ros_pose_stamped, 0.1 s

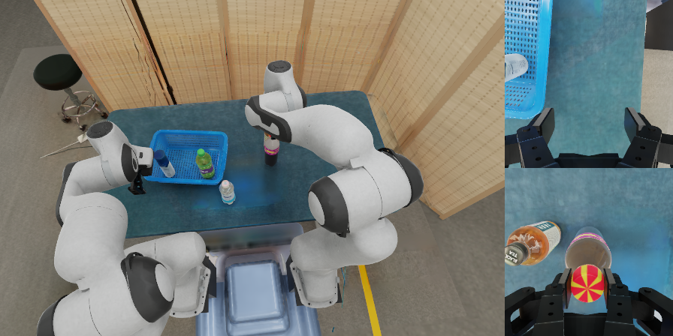R 469 -124 264, 0 0 -100, -100 1 0, 29. L 295 373 242, 0 0 -100, -100 -2 0, 64. Camera -174 -16 1162, 48 -2 -88, -6 -100 -2
right_pose: {position: {x: 0.4692, y: -0.1243, z: 0.2640}, orientation: {x: -0.705, y: 0.709, z: 0.002, w: 0.001}}
right_gripper: {position: 0.0288}
left_pose: {position: {x: 0.2950, y: 0.3731, z: 0.2415}, orientation: {x: -0.714, y: 0.700, z: 0.003, w: 0.000}}
left_gripper: {position: 0.0637}

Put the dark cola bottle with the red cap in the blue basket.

right_pose: {position: {x: 0.4706, y: -0.1188, z: 0.2929}, orientation: {x: -0.702, y: 0.712, z: 0.000, w: 0.001}}
right_gripper: {position: 0.0002}
left_pose: {position: {x: 0.2947, y: 0.3732, z: 0.2415}, orientation: {x: -0.713, y: 0.701, z: 0.003, w: 0.001}}
left_gripper: {position: 0.0639}
